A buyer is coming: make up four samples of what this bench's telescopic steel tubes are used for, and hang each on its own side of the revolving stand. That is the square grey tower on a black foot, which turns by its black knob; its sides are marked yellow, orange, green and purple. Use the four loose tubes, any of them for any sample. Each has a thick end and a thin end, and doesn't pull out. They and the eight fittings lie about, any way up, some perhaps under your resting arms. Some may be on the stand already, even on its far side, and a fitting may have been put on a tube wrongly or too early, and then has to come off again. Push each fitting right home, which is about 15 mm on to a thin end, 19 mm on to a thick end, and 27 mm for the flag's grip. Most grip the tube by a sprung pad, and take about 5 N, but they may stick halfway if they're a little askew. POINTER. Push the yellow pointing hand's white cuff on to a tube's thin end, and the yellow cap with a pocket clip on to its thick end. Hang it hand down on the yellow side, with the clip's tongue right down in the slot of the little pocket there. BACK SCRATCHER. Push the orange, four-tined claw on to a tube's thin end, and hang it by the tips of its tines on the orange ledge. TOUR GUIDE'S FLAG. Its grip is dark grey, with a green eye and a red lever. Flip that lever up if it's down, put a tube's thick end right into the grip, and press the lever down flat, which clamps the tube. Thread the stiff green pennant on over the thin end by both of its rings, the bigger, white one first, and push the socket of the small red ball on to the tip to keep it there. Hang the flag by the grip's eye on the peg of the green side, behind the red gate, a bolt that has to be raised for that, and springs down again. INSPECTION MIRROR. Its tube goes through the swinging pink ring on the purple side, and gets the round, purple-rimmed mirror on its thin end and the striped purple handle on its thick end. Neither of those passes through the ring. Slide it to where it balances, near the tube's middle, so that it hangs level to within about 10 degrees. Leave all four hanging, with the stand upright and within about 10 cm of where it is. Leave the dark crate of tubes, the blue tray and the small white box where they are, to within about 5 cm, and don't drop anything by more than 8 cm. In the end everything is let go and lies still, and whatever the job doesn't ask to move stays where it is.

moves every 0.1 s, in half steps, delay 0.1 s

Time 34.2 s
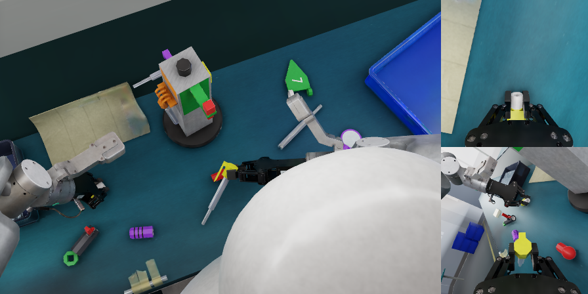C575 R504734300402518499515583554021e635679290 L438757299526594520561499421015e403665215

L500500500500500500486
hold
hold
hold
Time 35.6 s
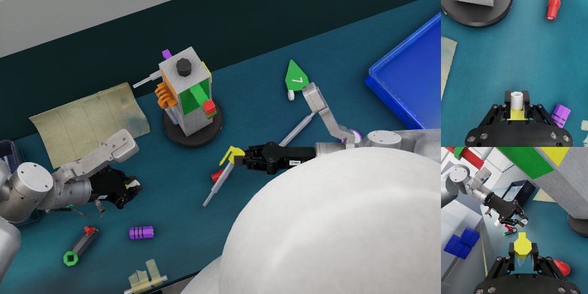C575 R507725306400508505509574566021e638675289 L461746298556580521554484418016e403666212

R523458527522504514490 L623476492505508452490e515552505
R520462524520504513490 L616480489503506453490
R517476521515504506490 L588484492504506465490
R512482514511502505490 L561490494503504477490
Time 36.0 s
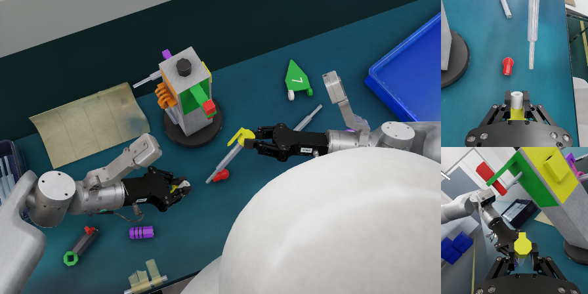C575 R511716312400497508505564577021e640672289 L485741296580556520542471414016e406674214

R507490505506500502490 L531494498501502487490
L511498500
hold
hold
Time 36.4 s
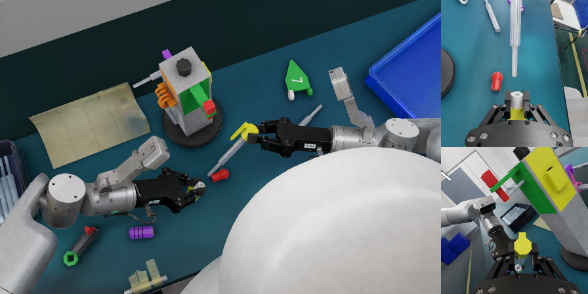C575 R512715313400496509504561579021e640671288 L491740296584550519538469413016e407677215

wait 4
L506496507
L511492516
L512488518
L510486517502500501490
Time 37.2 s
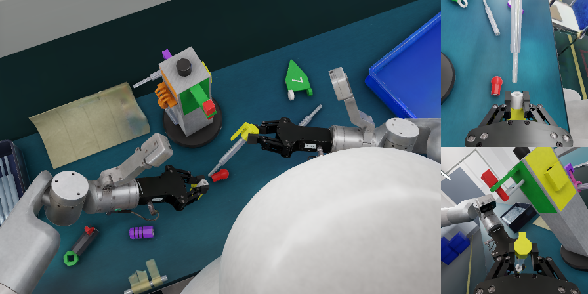C575 R512715313400496509504561579021e640671288 L492739297585549519538469413016e407678216

L505492509
L503496503
hold
hold
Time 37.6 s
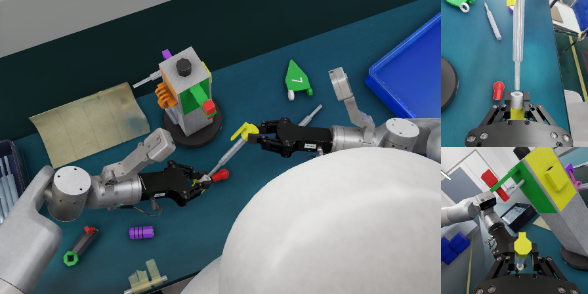C575 R512715313400496509504561579021e640671288 L493738299585549519538469413016e408678217

L501496503
L503494503501500498490
L505492504
L505494504
L503496503
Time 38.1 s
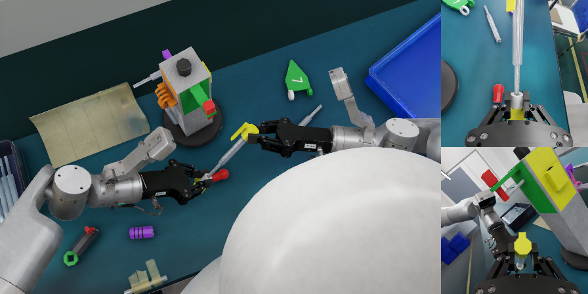C575 R512715313400496509504561579021e640671288 L494737299585548520538469413016e408678217

L502494505505496504490
L502492505509490508490
L503494499511488509490
L503496497511488509490
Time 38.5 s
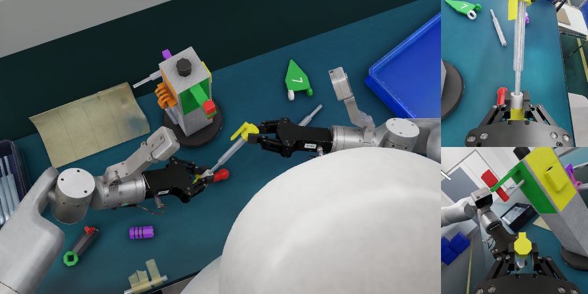C575 R512714313400496509504561579021e640671288 L495735301582551526543475413016e407677216

L503496497507494505490
R499502497 L505494498498504499490
R497504497 L506494502493508495490
R495506496 L503492508492508492490
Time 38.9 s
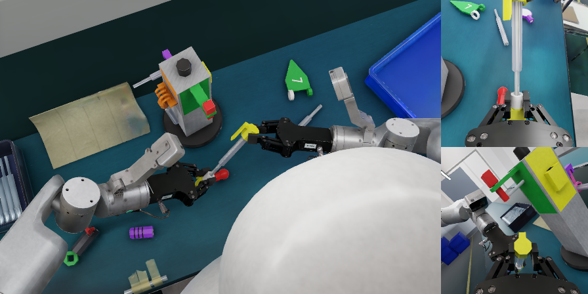C575 R512714313400496509504561579021e640671288 L495735300581552528545477414016e407676214

R494508493 L505492509492508492490
R496510494 L507492509494508493490
R496508494 L506492507496508494490
R497508497 L503494503
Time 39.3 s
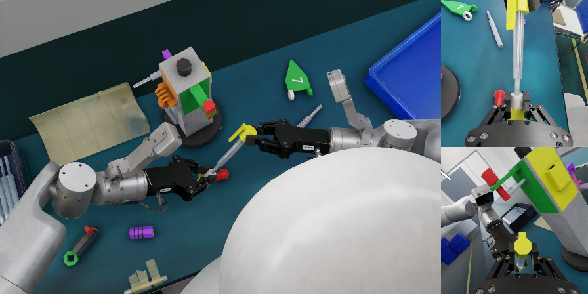C575 R511715313400495509504561579021e640672289 L496734301584549521539470413016e408678218

R500506496 L503494503
R500506496 L506494502
R500506496 L506494502
R500506496 L504494502
R500506496 L504494502
R500506496 L504494502
R500506496 L504494502
R500506496 L504494502501500498514
R500506496 L504494502501500498514
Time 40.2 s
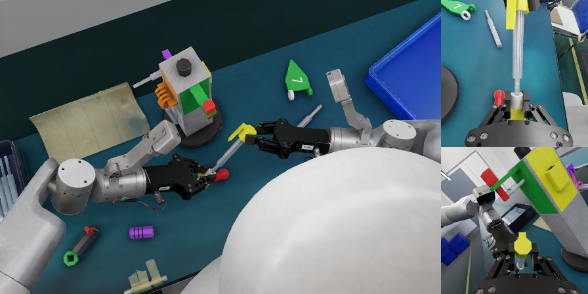C575 R511715313401495509504561579021e640672289 L496734301585549520538469413017e408679219

R500506496 L504496502500500500511
L496504500
L496504498
L498504499
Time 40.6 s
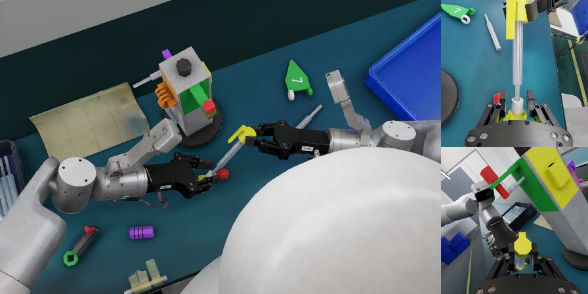C575 R511716312400496509504561579021e640672289 L497733301585548520537469413028e408678219

L498504499
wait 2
L476488494
L455476489
R502494510506494496490 L451472492
R507486518509488493490 L463476495
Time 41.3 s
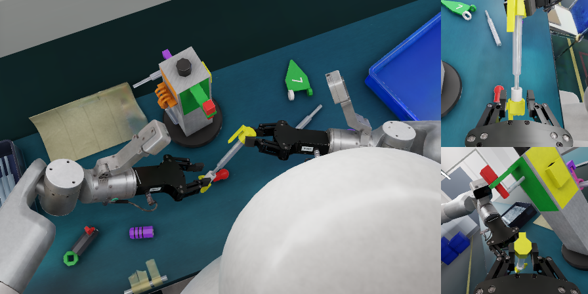C575 R511716312400496507504561579021e640672289 L491731300585549519538469413028e407676217

R511464546524476484490 L481484498
R510450563534466478490 L495492502
R499430582545462476490 L502496501
R486426583550458476490 L502496501
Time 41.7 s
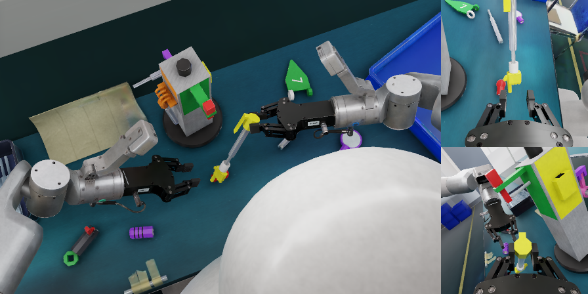C575 R513711319402511486493547588021e638667293 L487729299585549520538469413028e406673215

R467420582553458479490 L502496501
R455420579554458482490 L502496501
R444426569548458486490
R435432564542460488490e387490591
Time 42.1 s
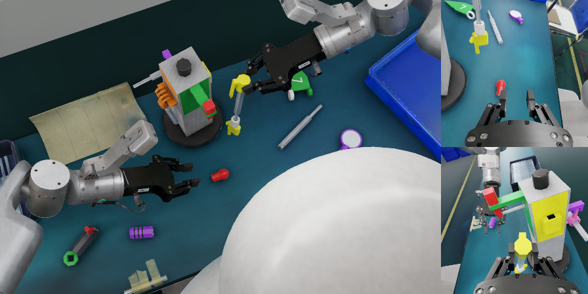C575 R508699333414537464469518593021e627667307 L487729299585549520538469413028e406673215

R443450547532470492490e403480569
R451458533523478497490
R477482518512488497490
R491488507
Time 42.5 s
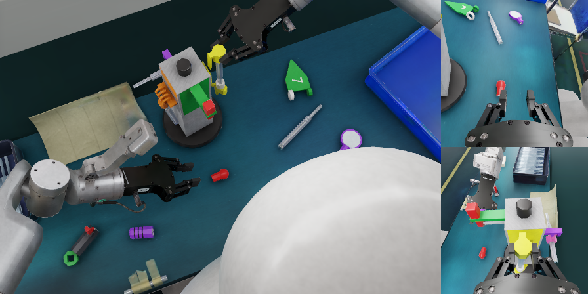C575 R497691341425550456450501587021e609664320 L487729299585549520538469413028e406673215

hold
hold
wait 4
R496506498503500499490
R493512495
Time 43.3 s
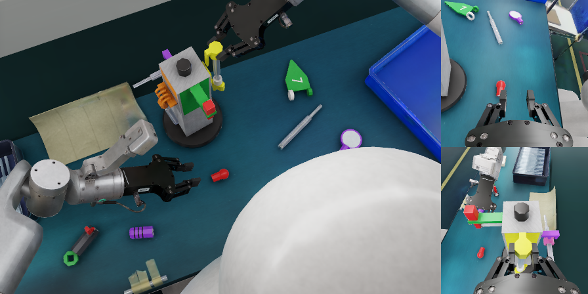C575 R497691342426551457450501587021e608663321 L487729299585549520538469413028e406673215

R492516492502500496490
R494520493e501490503
R495512496e501488503
hold
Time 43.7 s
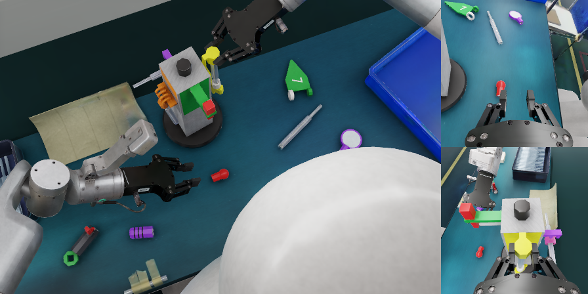C575 R496694341426552457450501587021e608663321 L487729299585549520538469413028e406673215

hold
hold
hold
R501502503
R501502503502498501490
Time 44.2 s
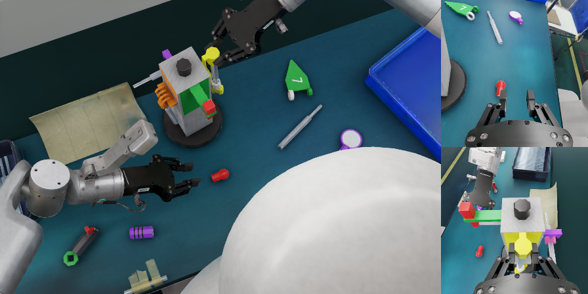C575 R496694341426552457450501587021e608662321 L487729299585549520538469413028e406673215

R502504501
R500506500
R499508497e504484502
R499510497e504482502
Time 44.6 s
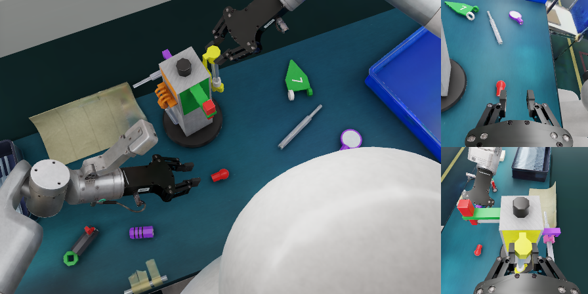C575 R496695341426552457450500586021e608662321 L487729299585549520538469413028e406673215

R502508501
R500506500
hold
hold
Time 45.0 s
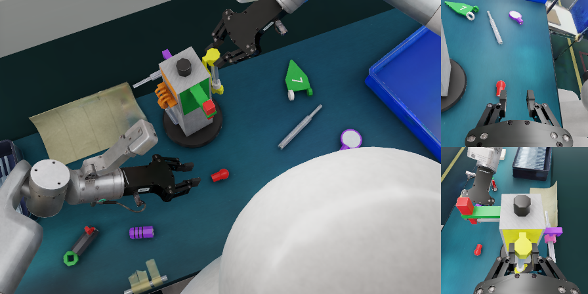C575 R496696341427553457449500586021e608660322 L487729299585549520538469413028e406673215

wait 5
R500504500
R502508501
R502512501
R501512503
R501512503e501488503
R501512503e501486503
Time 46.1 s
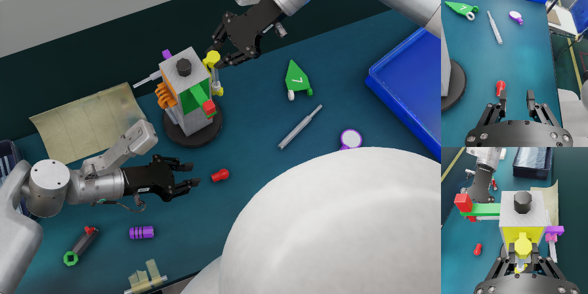C575 R496698341427552457449500586021e608661321 L487729299585549520538469413028e406673215

R501508503
R501508503
R501510503
R501512503
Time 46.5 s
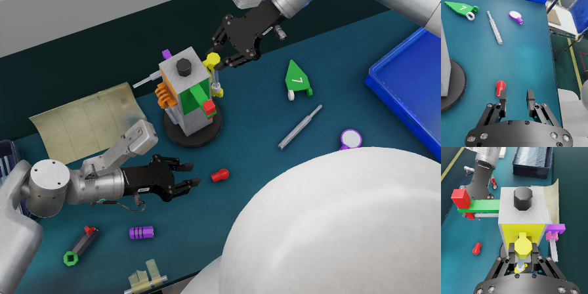C575 R496700341427552457449500586021e608659322 L487729299585549520538469413028e406673215

R502512501
R502512501
R502512501e501488503
R501512503e499486502
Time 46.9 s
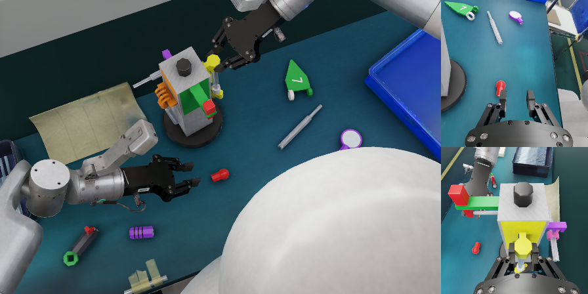C575 R496702341427552457449500586021e608660322 L487729299585549520538469413028e406673215

R501508503
R501508503
R501506503
R501504503
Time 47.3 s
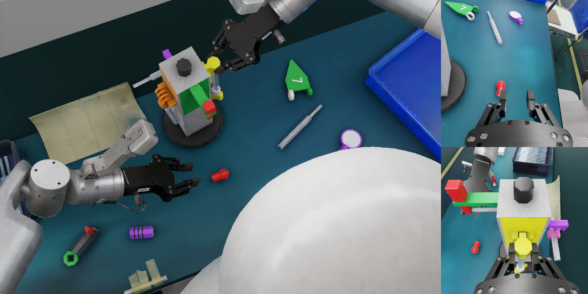C575 R496704341427552457449500586021e608659322 L487729299585549520538469413028e406673215

R501504503
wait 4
R502502501501502498514 L476500494498492506517
R502500501501502498512 L452500490493484510517
R502498501500500500509 L425498483490476518511
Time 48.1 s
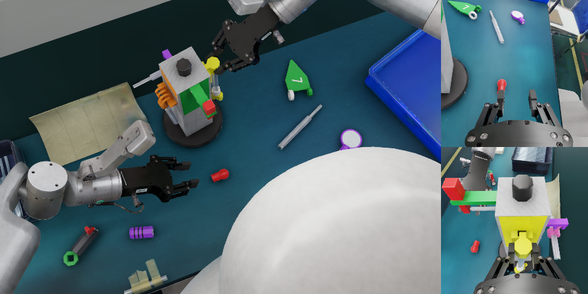C575 R497705342427553458450500587026e608659322 L485728299583551522541469414038e405671212

R497496497 L413494480489474521500
R514484508 L404486476487472525500
R533472519 L398480478488470528500
R544474523503500497500 L399472476489474530500
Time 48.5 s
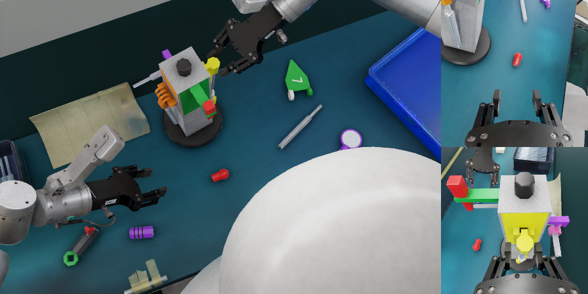C575 R499703342427553457449501586032e609658322 L467726295569565532561470427045e404659201

R544486519504500495500e522472494 L400468474490478533500
R546520500510496487500 L410470472492482534500
R548548484517492481500 L416474468492486534500
R557570470519488476500 L430500461492494534500
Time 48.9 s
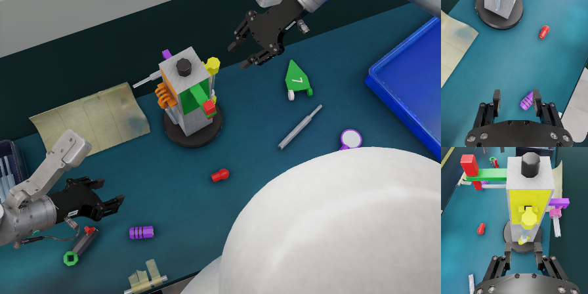C575 R508705344432560459448499585032e613654320 L449721289548581535577481439045e405648191

R567584466522488470500 L439522454492498529500
R570588463524488469500 L451546446490500524500
R570586463524486469500 L454564439488500523500
R570588463522486468500 L463572438488502519500e503472497
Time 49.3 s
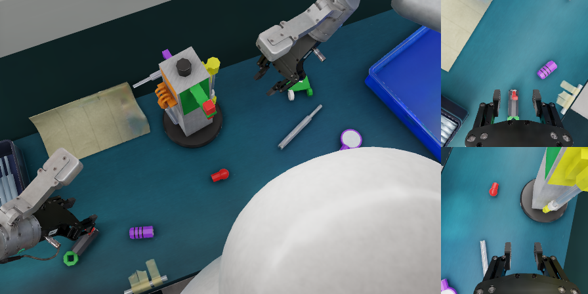C575 R522723338451580466440497580032e619652317 L436726280529590531580494441045e408642186

R569588460522486468500 L467576440487502516500e500476504
R562580462521488472500 L473578441486502513500
R556570465519488476500 L477572448489500510500
R542554473512492481500 L482556462492500508500
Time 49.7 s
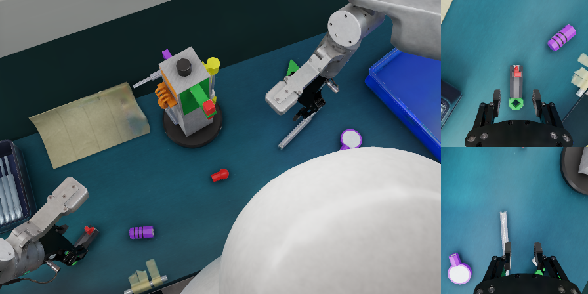C575 R538742331475595479431498572032e622652315 L429742269518595523580500439045e408639186

R530540476508494486500 L486544468493500506500
R516520487505496493500 L490524483
R503506493 L497510492
L497504497
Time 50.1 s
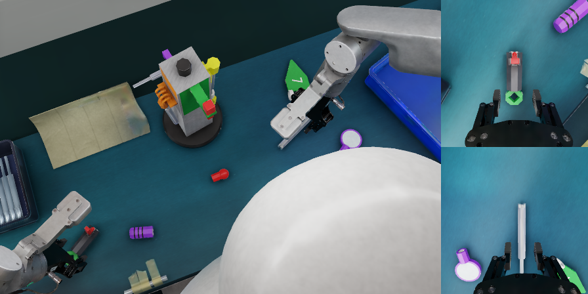C575 R541747329481597482429500571032e622653315 L428747265516596521579500439045e407639186

L497504497
L497504497
L497502497
L496502498
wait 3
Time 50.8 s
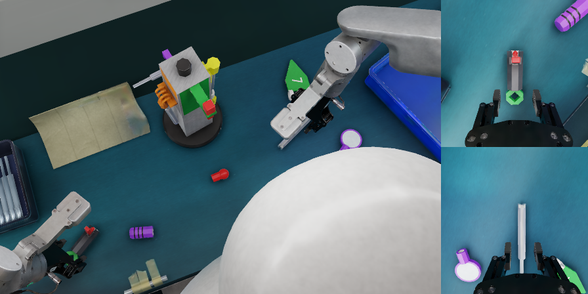C575 R541747328481596482429500571032e622653315 L428747265516597521580500439045e407640187

hold
R497522497 L504522506497500501500
R493544495 L505542513495500502500
R495552487 L511548516
R495548487 L510546513
R498528490 L507528505
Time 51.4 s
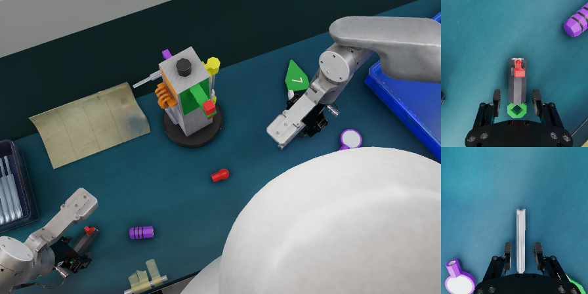C575 R540755328481597482429499571032e620655316 L428755267515597519580500439045e405647190

R500508496 L504508500
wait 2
R500502500
R500504500
R500504500
